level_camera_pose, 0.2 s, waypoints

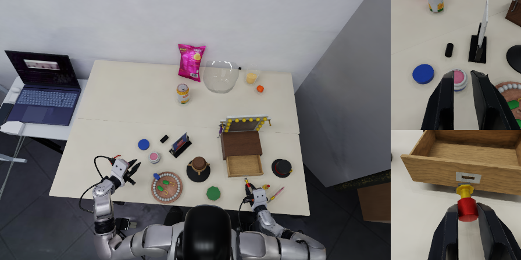R 251 949 143, -22 44 87, 97 0 24, 18. L -227 827 218, 53 42 74, 81 0 -58, 16. Camera 1001, 1 92 40, 100 -1 0
R563737286478544587597500524018 L443707304553542574581500442016

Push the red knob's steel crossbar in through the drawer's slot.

R563738289479544587597500523000 L443707305553543574581500442017
